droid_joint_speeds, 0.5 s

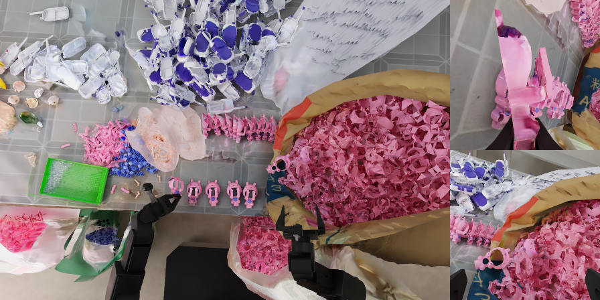R joints -32 38 28 -135 -10 -27 80, 429 -228 339, 96 -1 -28, 8 -96 28, 99. L joints 13 -26 -9 104 81 40 -60, 444 195 78, 49 -64 -60, 25 -56 79, 16. Camera 449 9 1509, 13 1 -99, 5 -100 0

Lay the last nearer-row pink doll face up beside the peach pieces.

[0.00, 0.00, 0.00, 0.00, 0.00, 0.00, 0.00, 0.01, -0.09, 0.04, 0.15, -0.08, 0.16, -0.07, -0.03, 0.88]
